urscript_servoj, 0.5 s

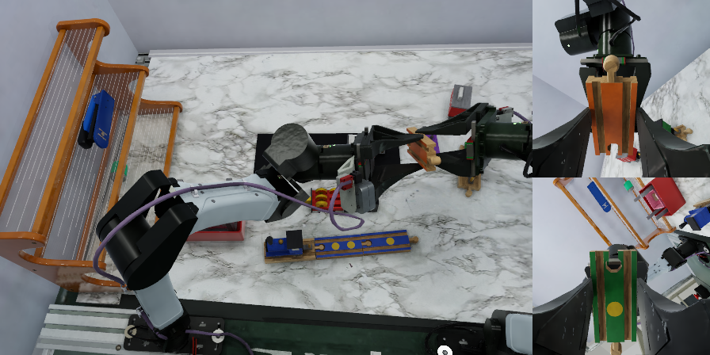R joints -3 73 62 -41 -60 70, 281 -154 262, 34 85 -40, -60 -13 -79, 44. L joints -49 101 57 62 46 41, 254 -136 280, -9 -97 22, -61 -12 -79, 44. Camera -128 5 865, 49 14 -86, 8 -99 -12
servoj([-0.0597, 1.2749, 1.0850, -0.7191, -1.0468, 1.2255]) # right
rq_move(124) # right
servoj([-0.8471, 1.7585, 0.9965, 1.0816, 0.8102, 0.7070]) # left
rq_move(124) # left

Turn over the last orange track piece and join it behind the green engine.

rq_move(255) # right
servoj([-0.8477, 1.7538, 0.9960, 1.0751, 0.8028, 0.7103]) # left
rq_move(44) # left
